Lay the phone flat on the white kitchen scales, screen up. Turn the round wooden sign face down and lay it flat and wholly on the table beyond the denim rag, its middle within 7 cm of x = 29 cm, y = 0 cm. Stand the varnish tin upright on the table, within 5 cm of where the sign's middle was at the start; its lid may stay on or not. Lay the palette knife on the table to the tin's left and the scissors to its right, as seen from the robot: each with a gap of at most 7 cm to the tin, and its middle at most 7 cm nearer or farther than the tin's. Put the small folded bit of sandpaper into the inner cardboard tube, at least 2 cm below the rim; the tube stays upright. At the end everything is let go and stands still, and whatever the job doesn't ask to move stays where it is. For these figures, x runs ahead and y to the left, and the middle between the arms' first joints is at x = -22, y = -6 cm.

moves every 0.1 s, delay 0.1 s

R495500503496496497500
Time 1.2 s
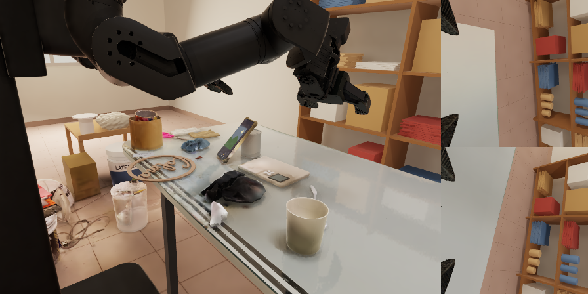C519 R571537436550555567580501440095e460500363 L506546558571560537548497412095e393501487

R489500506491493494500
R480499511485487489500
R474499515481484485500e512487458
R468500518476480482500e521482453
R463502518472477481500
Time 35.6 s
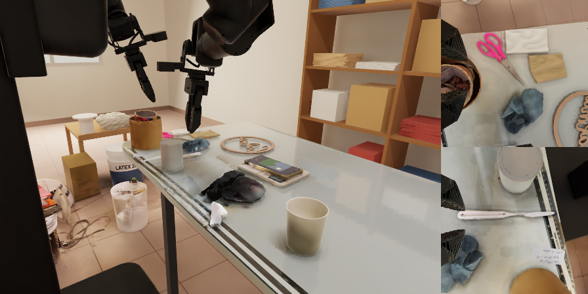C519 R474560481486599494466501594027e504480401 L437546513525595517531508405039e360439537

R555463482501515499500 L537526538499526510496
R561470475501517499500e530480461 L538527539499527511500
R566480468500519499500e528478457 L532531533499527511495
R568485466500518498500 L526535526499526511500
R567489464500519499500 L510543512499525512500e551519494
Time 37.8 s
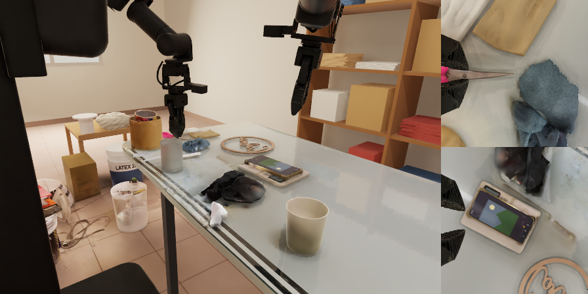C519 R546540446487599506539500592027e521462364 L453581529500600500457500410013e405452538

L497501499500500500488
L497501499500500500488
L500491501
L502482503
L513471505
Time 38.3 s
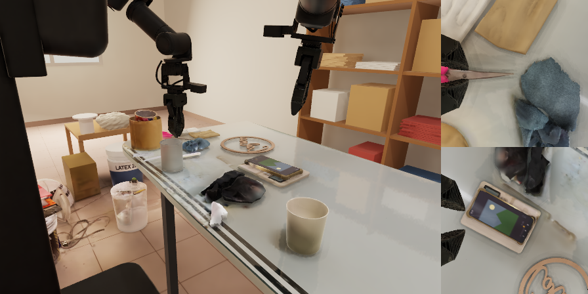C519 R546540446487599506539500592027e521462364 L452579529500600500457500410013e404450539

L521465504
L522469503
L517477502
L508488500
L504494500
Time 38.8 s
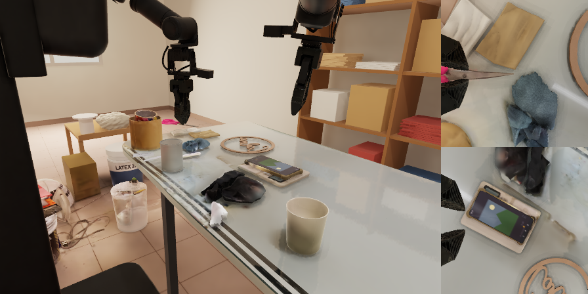C519 R546540446487599506539500592027e521462364 L459567531500600501457501410013e406445540

L501498499
L501498499
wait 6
L506495490500496500490
L513489480500491500490
L525481463500485500490
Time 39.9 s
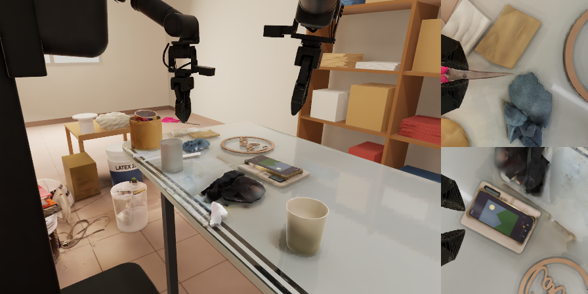C519 R546540446487599506539500592027e521462364 L461564526500600500463500407013e408446539

L531475453500481500490
L534476440499478499490
L531481437499476499490
L521490441499479500490e513524486
L514496448499483500490e509523487
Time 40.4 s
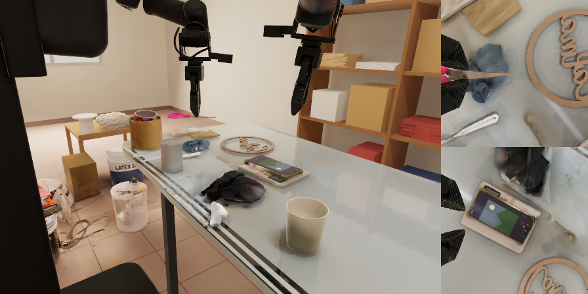C519 R546540446487599506539500592027e521462364 L476553500500600501501501400013e417452533

L507501453499486500490
L506502456499489500490
L507503447499485501490
L509504435499481501490
L508506425498480500490
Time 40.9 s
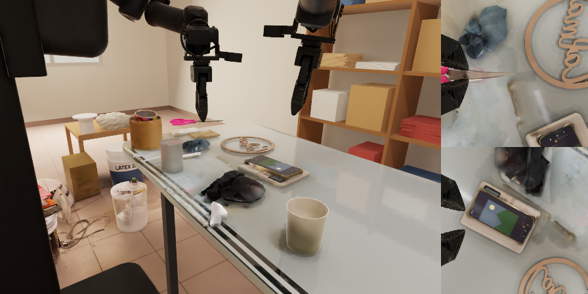C519 R546540446487599506539500592027e521462364 L482554475500600502531502405013e422463525

L507507424498479500490
L505516430498481500490
L503524434498483501490e519525458
L497540457499489502490e514518466
L494551475500495501490
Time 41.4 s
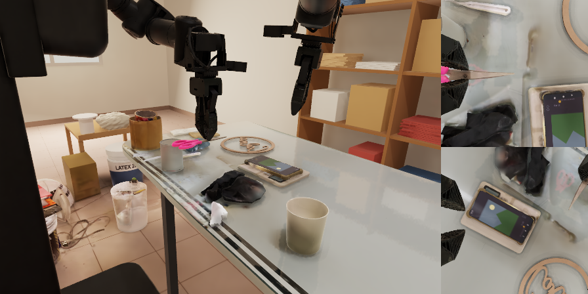C519 R546540446487599506539500592027e521462364 L486562443501600498558498419013e429477509

L492551493502498501490
L491543494
L495529497
L497520499
L499510499
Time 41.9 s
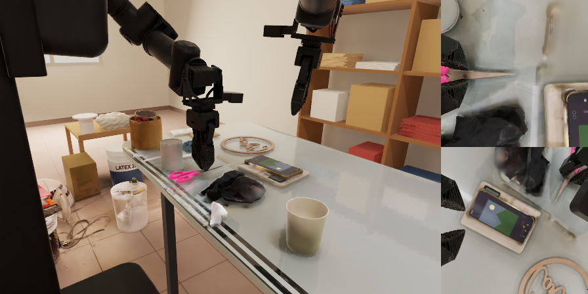C519 R546540446487599506539500592027e521462364 L484580441500600500560500420013e430482501

L499504500
hold
hold
hold
L500501499500500500520
L500501500500500500520
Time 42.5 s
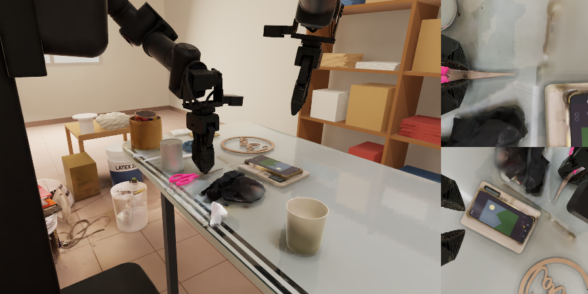C519 R546540446487599506539500592027e521462364 L484581441500600500560500420014e430482500

L499501500500500500517
L499501500500500500507
L500491501
L502480502
L505463503
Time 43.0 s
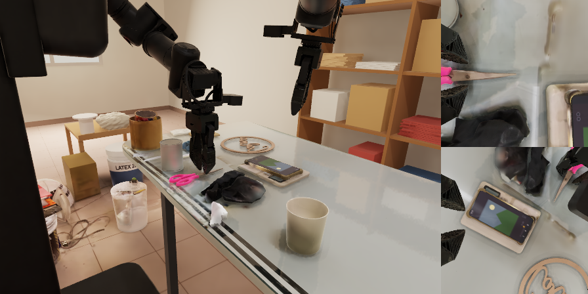C519 R546540446487599506539500592027e521462364 L483578441499600500560501420031e430481501

L506453503
L508451503
L507453503
L506464503
L505474502e510481511
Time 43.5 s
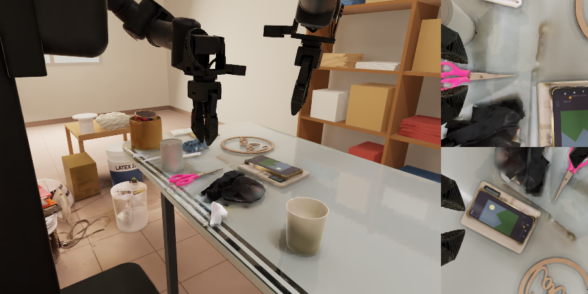C519 R546540446487599506539500592027e521462364 L485557443500600500560500420031e432476507

L502487502e508485508
L503495504
hold
hold
hold
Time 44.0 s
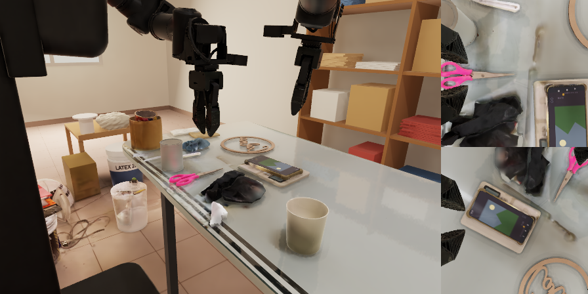C519 R546540446487599506539500592027e521462364 L486554443500600500560500420031e433472509

hold
hold
hold
hold
hold
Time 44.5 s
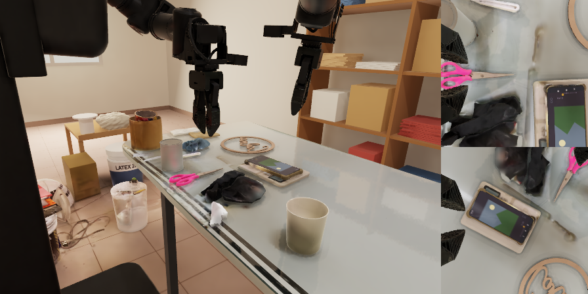C519 R546540446487599506539500592027e521462364 L486554443500600500560500420031e434472509

hold
hold
hold
hold
hold
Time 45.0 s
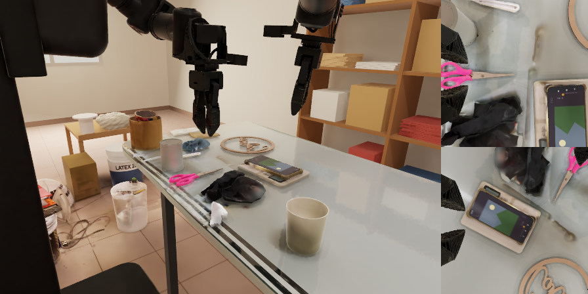C519 R546540446487599506539500592027e521462364 L486554443500600500560500420031e433472510

done
